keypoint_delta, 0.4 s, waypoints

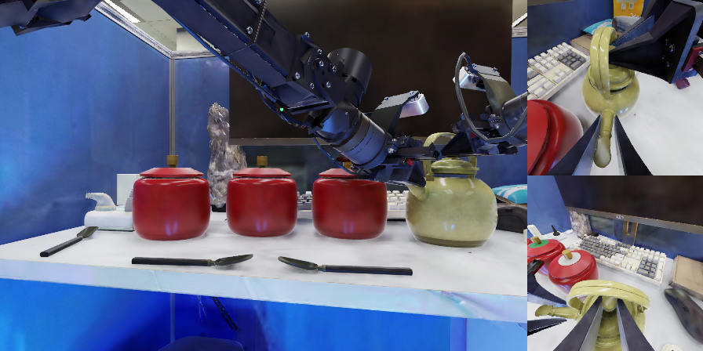R 295 -25 535, -38 35 86, 91 0 41, 19. L 219 22 503, 78 49 38, 44 0 -90, 20. Camera 116, 0 3 100, 100 -1 0

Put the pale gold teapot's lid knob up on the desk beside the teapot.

R514496463511498505486497495 L500500500494500513506500487
